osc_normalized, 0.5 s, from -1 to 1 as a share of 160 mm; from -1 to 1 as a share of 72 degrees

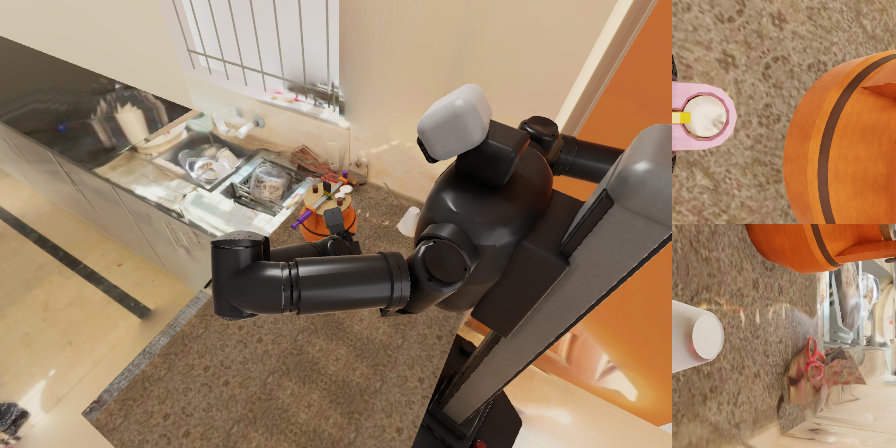R 197 -271 105, 90 13 -42, 14 -99 -1, 86. L 315 104 103, 42 -27 -87, -54 -84 0, 43. Camera -93 565 987, 43 -50 -75, -76 -65 0

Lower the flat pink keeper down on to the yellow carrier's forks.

[0.000, 0.000, 0.000, 0.000, 0.000, 0.000, -0.86, 0.000, 0.005, -0.042, 0.000, 0.000, 0.000, 1.00]
